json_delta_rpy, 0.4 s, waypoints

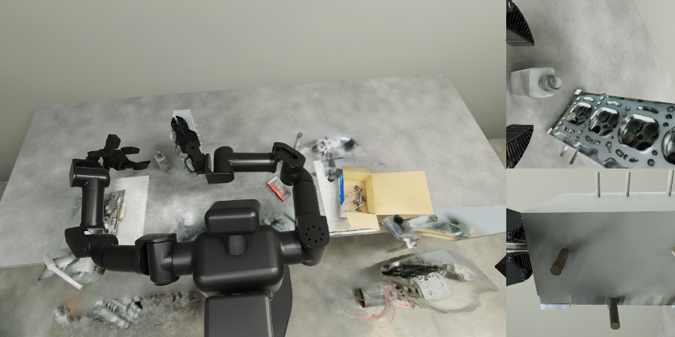R 571 225 394, 91 41 -2, -41 91 2, 7. L 539 432 187, 47 -57 -67, -77 -64 0, 86. Camera -176 -46 1277, 48 -3 -88, -9 -100 -2

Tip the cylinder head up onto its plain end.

{"right": {"position": {"x": 1.3, "y": 3.0, "z": -3.2}, "rotation": {"roll": -1.4, "pitch": 0.2, "yaw": 1.0}, "grip": 0.00}, "left": {"position": {"x": 0.1, "y": 0.1, "z": -0.1}, "grip": 0.83}}
